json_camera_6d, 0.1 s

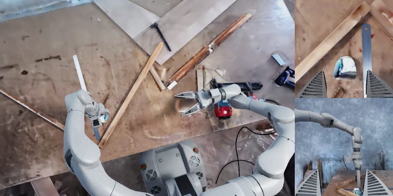R 173 40 1069, -94 23 -25, -30 -92 26, 97. L -286 111 1231, 0 27 96, -96 28 -8, 90. Camera 1300, 0 -27 -96
{"right": {"position": [0.173, 0.040, 1.069], "rotation": [0.165, -0.319, -0.933, -0.295, -0.919, 0.261], "gripper": 0.097}, "left": {"position": [-0.286, 0.111, 1.231], "rotation": [0.293, 0.921, -0.258, -0.956, 0.282, -0.080], "gripper": 0.090}}

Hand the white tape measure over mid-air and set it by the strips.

{"right": {"position": [0.173, 0.040, 1.069], "rotation": [0.166, -0.319, -0.933, -0.295, -0.919, 0.262], "gripper": 0.098}, "left": {"position": [-0.285, 0.108, 1.214], "rotation": [0.294, 0.919, -0.263, -0.956, 0.283, -0.080], "gripper": 0.092}}
